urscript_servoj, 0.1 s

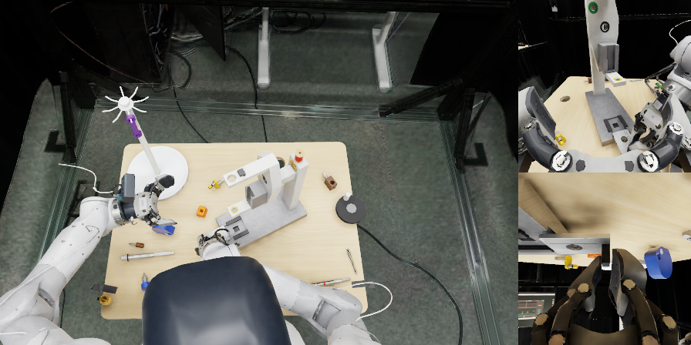R joints -62 -79 23 -100 107 -44 -74, 380 83 54, 50 24 -83, -44 90 0, 9. L joints 57 -45 -35 -68 72 -57 61, 438 149 249, 13 -96 23, -99 -13 1, 126. Camera 17 -44 1255, 44 -3 -90, -1 -100 2
servoj([-1.0901, -1.3726, 0.3933, -1.7482, 1.8605, -0.7597, -1.2940]) # right
rq_move(237) # right
servoj([0.9956, -0.7927, -0.6164, -1.1808, 1.2602, -0.9901, 1.0679]) # left
rq_move(0) # left

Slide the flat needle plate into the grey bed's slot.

servoj([-1.0986, -1.3686, 0.3926, -1.7423, 1.8635, -0.7568, -1.2789]) # right
rq_move(255) # right
